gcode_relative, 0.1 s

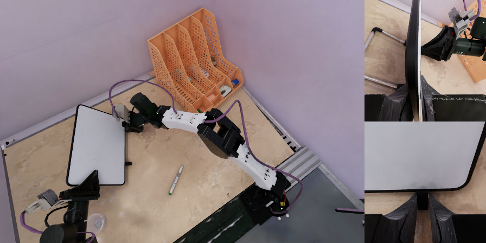R 539 57 19, 37 80 -47, 91 -41 0, 14. L 387 221 126, 91 -40 -1, -32 -74 60, 5. Camera 138 -2 740, 37 -22 -90, -53 -85 -1

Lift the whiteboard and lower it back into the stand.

T1 G91 G1 X0.0 Y0.0 Z0.0 A0.0 B0.0 C0.0 S0.0
T2 G91 G1 X-0.9 Y-2.1 Z3.2 A0.8 B-0.2 C-0.5 S0.0
